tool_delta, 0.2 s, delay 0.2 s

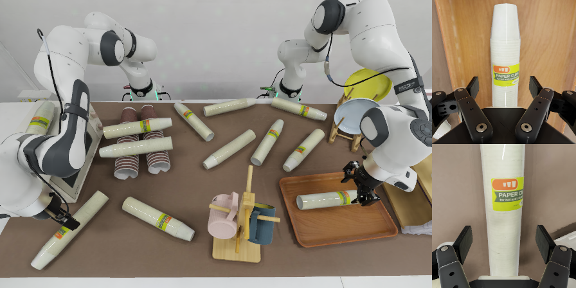R -468 726 216, 0 100 0, -87 0 50, 76. L 493 711 317, 0 100 0, 11 0 -99, 76. Camera 797, 2 81 59, 100 -2 0

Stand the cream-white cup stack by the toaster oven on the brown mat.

R498500552500500500500 L500500500500500500501
